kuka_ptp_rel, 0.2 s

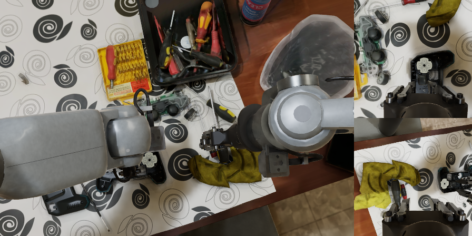R joints 29 28 -85 128 -20 5 -52, 325 -95 107, 12 32 -94, 20 92 34, 42. L joints -46 -82 118 -103 -74 33 13, 361 69 24, 0 0 -100, -98 19 0, 26. Camera 231 11 999, 19 -6 -98, -33 -95 0

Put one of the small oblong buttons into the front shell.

R: GRIP(42.9)
L: PTP_REL {A1 -3.12, A2 0.10, A3 -0.07, A4 -1.44, A5 1.30, A6 -0.65, A7 2.60}
L: GRIP(25.1)
